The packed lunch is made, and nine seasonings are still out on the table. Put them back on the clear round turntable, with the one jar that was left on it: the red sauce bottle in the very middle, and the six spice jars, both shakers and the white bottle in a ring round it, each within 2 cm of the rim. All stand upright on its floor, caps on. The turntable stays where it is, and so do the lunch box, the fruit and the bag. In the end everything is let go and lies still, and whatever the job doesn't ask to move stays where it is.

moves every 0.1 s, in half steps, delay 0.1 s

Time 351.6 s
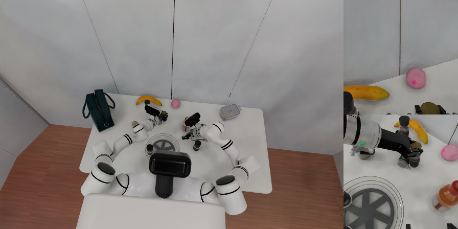C560 R531790384471589535577500564064e589735319 L495803427538561570588500453029e427742334

L444504482
L454502487e469508471
L462502488e479510472
L475504491
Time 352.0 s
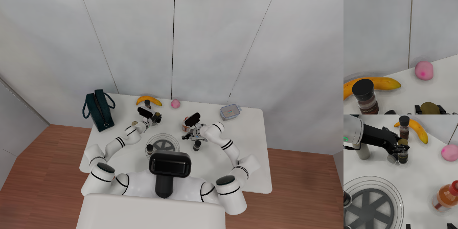C560 R531790384471589535577500564064e589735319 L486803424537561570588501452029e419742329

L483502494
L492500497
hold
hold
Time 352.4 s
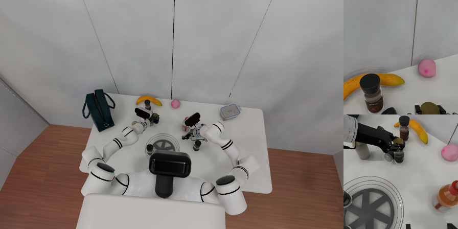C560 R531790384471589535577500564064e589735319 L482804423537561570589500453029e417743327

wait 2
L502478498
L502456496500504500490
L512430477502514500490
L519418456500524502490e445458508
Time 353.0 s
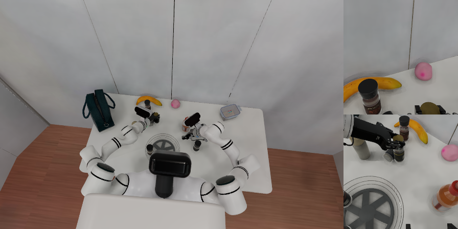C560 R531790384471589535577500564064e589735319 L484798421539561569587499451029e414740328

L532440428500538502490
L535470414498546502490
L537494411498546500490
L536494422500542500490e466438522
